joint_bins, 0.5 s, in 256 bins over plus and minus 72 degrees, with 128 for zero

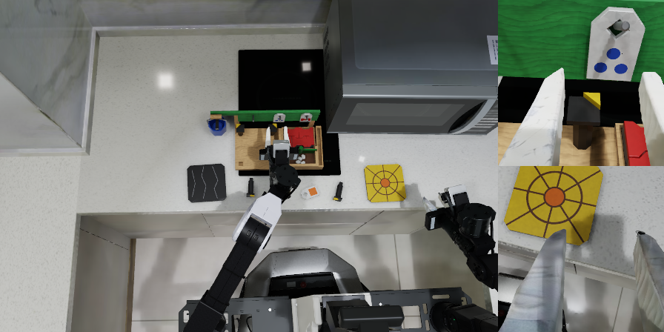R joints 10 81 -29 -12 1 -1, 302 -266 166, 76 16 -63, 20 -98 0, 40. L joints -32 145 -61 -77 30 -7, 525 125 103, 100 -1 -7, -1 -100 0, 41. Camera 59 219 1336, 28 -1 -96, -3 -100 0

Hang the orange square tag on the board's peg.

128 128 128 128 128 128 103 127 127 133 124 129 128 104
